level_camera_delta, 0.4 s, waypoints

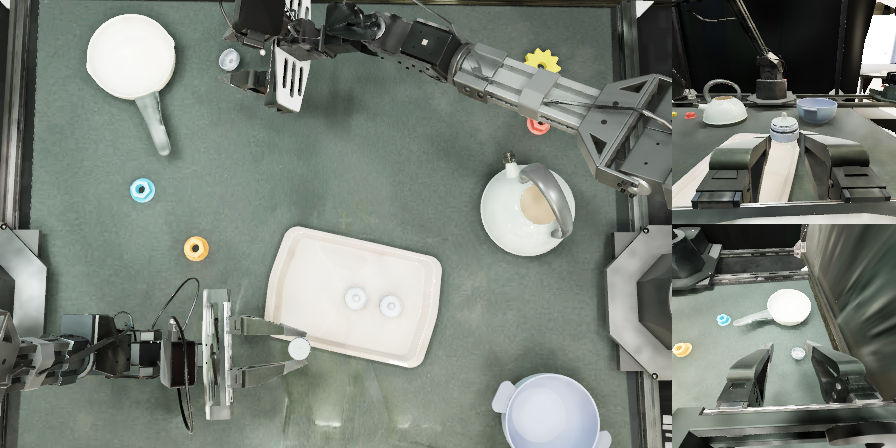R -113 770 298, -85 52 10, 10 -2 99, 45. L -24 761 -62, 100 -8 0, 0 0 -100, 24. Camera 856, 3 99 11, 100 -3 0

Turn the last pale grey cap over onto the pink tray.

R496527522499514506501 L500501501500499500491
